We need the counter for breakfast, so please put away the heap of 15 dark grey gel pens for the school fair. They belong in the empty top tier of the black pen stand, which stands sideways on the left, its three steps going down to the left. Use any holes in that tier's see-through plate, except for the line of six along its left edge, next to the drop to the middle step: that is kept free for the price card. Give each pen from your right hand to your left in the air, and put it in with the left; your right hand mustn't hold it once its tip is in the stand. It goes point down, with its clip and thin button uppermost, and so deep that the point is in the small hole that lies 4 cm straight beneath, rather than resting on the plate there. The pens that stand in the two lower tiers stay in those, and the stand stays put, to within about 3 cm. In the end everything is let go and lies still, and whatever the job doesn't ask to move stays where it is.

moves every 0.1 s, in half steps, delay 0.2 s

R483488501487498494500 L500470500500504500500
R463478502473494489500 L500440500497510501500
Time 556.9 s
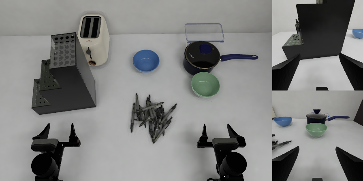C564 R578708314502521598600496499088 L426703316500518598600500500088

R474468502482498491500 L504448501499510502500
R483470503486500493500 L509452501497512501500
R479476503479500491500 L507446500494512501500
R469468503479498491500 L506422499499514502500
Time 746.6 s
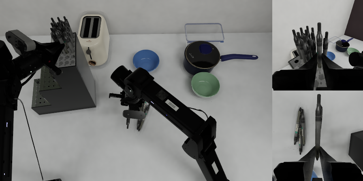C564 R491704336485598513401484507010 L445636357562525575577499437009

R497454498511504505491 L500510500
R497460498509504504491 L500508500
R495458497508504506491 L500506500
R497464498507504504491 L500506500
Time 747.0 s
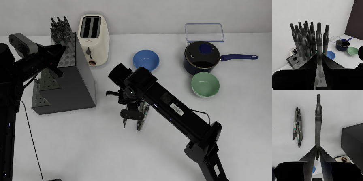C564 R490696334482597518402480507010 L445638357562525575577499437009

R498470499507504504491 L500506500
R500474500506504502491 L500506500
R500476500506504502491 L498506499
R498478499506504502491 L498506499
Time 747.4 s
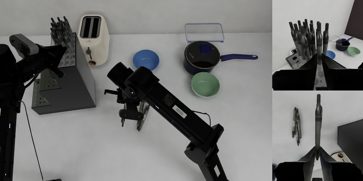C564 R489690334479595522403477507010 L445639357562525575577499436009

R498480499505504503491 L498504499
R499480502505502503491 L500504500
R501484503
R502488501
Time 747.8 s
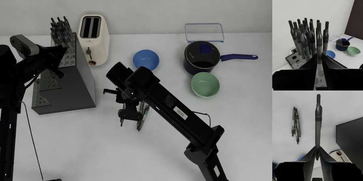C564 R488688333478595523403476508010 L445640357562525575577499436009

R502492501
R502492501
R502492501
R502492501
R499496502
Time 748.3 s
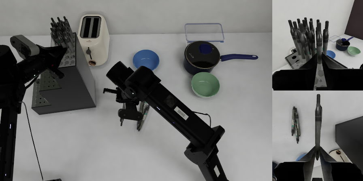C564 R488687333478595524403476508010 L445640357562525575577499437009

hold
hold
hold
hold
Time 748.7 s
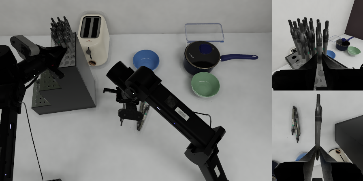C564 R488686334478594525403475508010 L445640357562525575577499437009

R500500500489546512491 L498500499498500499514
R500500500479590524491 L500500500498500499509
R501502498472614532491 L500500500498500499506
R501502498471622533491
R501486498479592532491 L491494489
R501472498488562528491 L481490478
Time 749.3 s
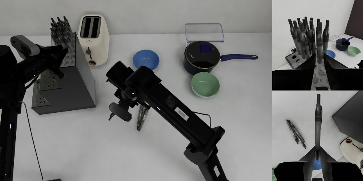C564 R488686334478594526432466565010 L445640357562525575577499437018

R504460498494544527491 L482474459500502500508
R505458496493538529491 L485464447502504501508
R509462494491536528491 L506466437499504497505
R510464492491536528491 L527476434496504495500
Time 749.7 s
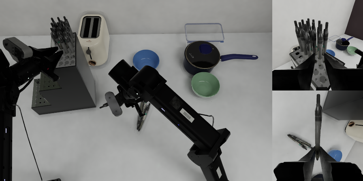C564 R490680333473592529463463585010 L441636351560525576578499438025

R511464491491536528491 L544488438489502488500
R513464492492536530491 L550498444483498482500
R516466491492534530491 L553506454480496477500
R516464491490534532491 L554508455480496477500
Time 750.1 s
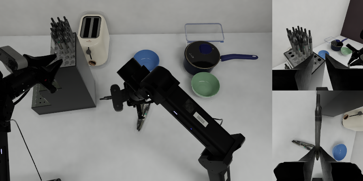C564 R493674330466589531489464593010 L448632339563524574577493437025

R517466490489534531491 L557508459480496477500
R517468490489534531491 L557508461480494477500
R518470488487532530491 L558510464481494478500
R518470488486532532491 L558510467481494478500
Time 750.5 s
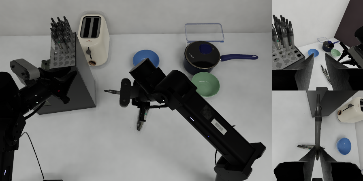C564 R497669328459585533512469594010 L459633331565524572576476439025

R518468488486532532491 L559512470482494476500
R517466490488530533491 L558514474482492476500
R516462491486530532491 L561516481481492478500
R514460493486530532491 L561518485481492478500
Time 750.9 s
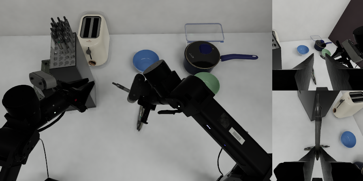C564 R502664324451580535538483591009 L473637323568524569571456445025

R507474497490518522491 L535510495491494484500
R495478504491516521491 L529510503492494487500
R489478509491516521491 L535510505491496484500
R489474509491518521491 L539516502490496486500
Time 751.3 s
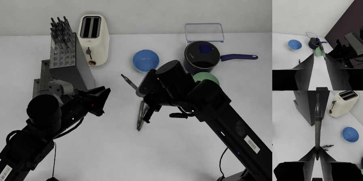C564 R504659323445575536552497585009 L482640321569524569568444452025

R492478509496512514491 L522508503494496491500
R494484506500504507491 L517502504497496491500
R497490505 L518504505497498491500
R498492503 L518508505496498492500
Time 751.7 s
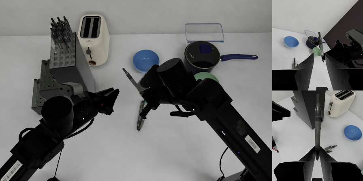C564 R503657324443573537559505581009 L487643321569524568565438456025

R499492502 L516506506496498495500
R499492502 L514504504497498493500
R499492502 L512504503497500493500
R499494502 L512504503497500493500
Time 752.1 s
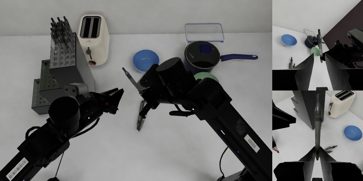C564 R503657324443573537559505581009 L491645322570524568563434459025

R499496502 L512502503497500493500
L508500503
L503498502
L502496501
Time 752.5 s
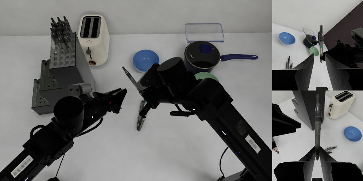C564 R503656324442572538559505581009 L493647323570523567561431460025

hold
hold
hold
hold
hold
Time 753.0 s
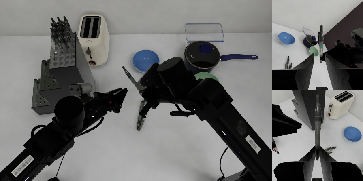C564 R503656324442572538559505581009 L493646323570523567560431460025

hold
L521504512501500503500
L543510526
L542510531
L528504526
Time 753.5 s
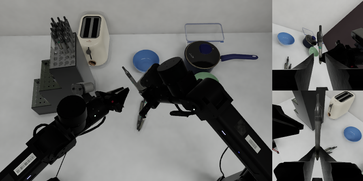C564 R503656324442572538559505581010 L497648325570524567561431461025

L515494517
L509494511
L506496506503500499475
L502496504503500499475
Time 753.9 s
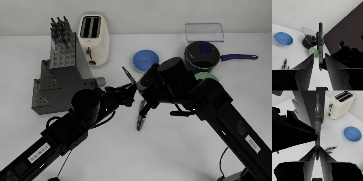C564 R503656324442572538559505581010 L501649329570524567561431461025

L499496502502500501487
L498498503500498500491
L498498503500498500491
L498498503500498500491
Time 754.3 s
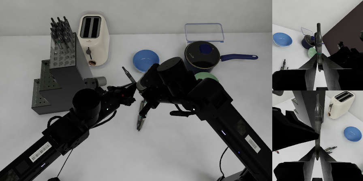C564 R503656324442572538559505581010 L502649329571523567561431460010

R500500500500502500514
R500500500500500500506
hold
hold
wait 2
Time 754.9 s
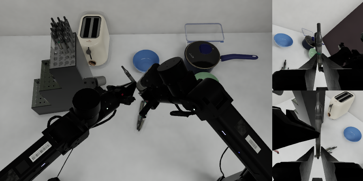C564 R503656324442572538559505581016 L501649330570523568561431461010

hold
R512488493 L490492508
R521474487 L476486518
R522494493503492492500 L469462518507502507491
R518520502504484483500 L468446512514504514491
R512536508503482478500 L471444507517506518491
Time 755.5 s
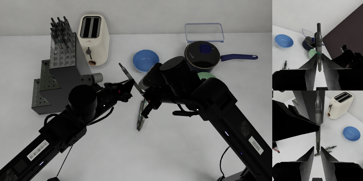C564 R505653323442572538558504581016 L498646332569523569561431461010

R505542511504480476500 L464450510515506520491
R501542513506478477500 L458454513515506520491
R502542516506480477500 L457458514515506520491
R502544516506480477500 L453460517517504521491
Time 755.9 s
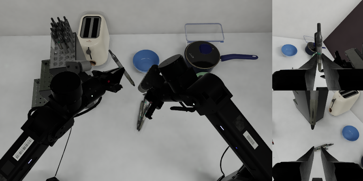C564 R506661325448579533547495588016 L490633335568522570567443453010

R501546517506478477500 L452460518516506523491
R499542516504478479500 L456466516513506521491
R498550518502474475500 L456472512514506519491
R497556522503470473500 L453476512514506519491
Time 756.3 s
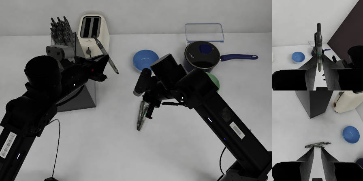C564 R506668328455584529536487593016 L481624339566523572572455448010

R499566523501466469500 L446478512514506519491
R499566523501464469500 L445484511514506519491
R498566521500462471500 L441492509514506519491
R498566521499462473500 L440498508514506519491
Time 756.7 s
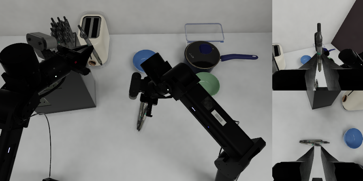C564 R504681333466592521511482598016 L468618343564523573576469443010

R499566519496462473500 L442504504514506519491
R499566519495462472500 L441508502515508517491
R500568514493462474500 L440512503515508517491
R501568513493462474500 L443516503515508517491
